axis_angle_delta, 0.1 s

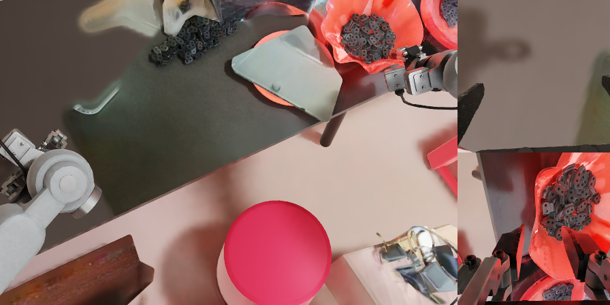R 574 -457 92, 55 1 -84, 83 12 54, 38. L 531 328 146, 45 36 -82, 62 -78 0, 100. Camera 105 35 1200, 31 -8 -95, -25 -97 0

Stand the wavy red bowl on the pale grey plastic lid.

right position: 1.1 0.0 -1.6; rotation: -0.70 -0.57 -0.43 0.3; gripper: 3.7
left position: 0.0 0.0 0.0
